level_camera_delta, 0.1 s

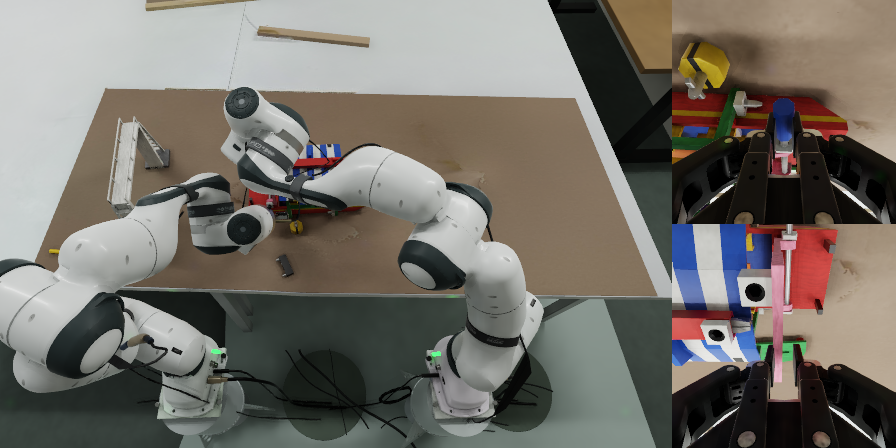R -183 915 689, -3 94 34, -100 0 -9, 20. L -181 1059 570, 1 84 54, -100 5 -6, 16. Camera 1126, 2 89 46, 100 -2 0

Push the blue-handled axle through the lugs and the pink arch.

R505481488499500498499 L500500500500500500484
